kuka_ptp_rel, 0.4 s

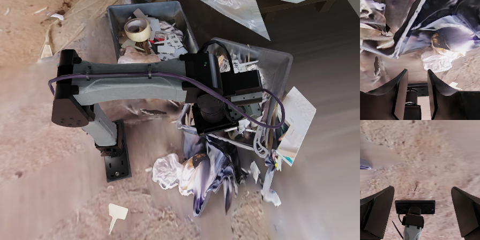R joints -12 86 110 -87 -5 -9, 277 -277 300, 45 0 -89, -2 -100 -2, 87. L joints -9 92 87 -73 1 -6, 291 181 175, 20 -4 -98, -5 -100 3, 29. Camera 198 -13 772, 5 36 -93, 97 -22 -3

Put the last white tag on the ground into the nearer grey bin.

L: PTP_REL {A1 -21.45, A2 -3.89, A3 -6.15, A4 1.31, A5 0.99, A6 5.67}
L: GRIP(30.2)
